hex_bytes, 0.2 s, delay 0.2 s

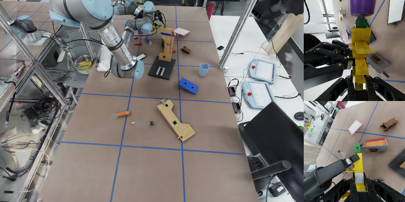R -14 768 1331, 2 84 55, 38 50 -78, 27. L 34 762 1365, 78 43 -45, -22 86 46, 33. Camera 1008, 0 82 58, 100 0 0

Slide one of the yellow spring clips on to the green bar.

8057FB7FE800800800FF48067F68048027FD7FA5FD
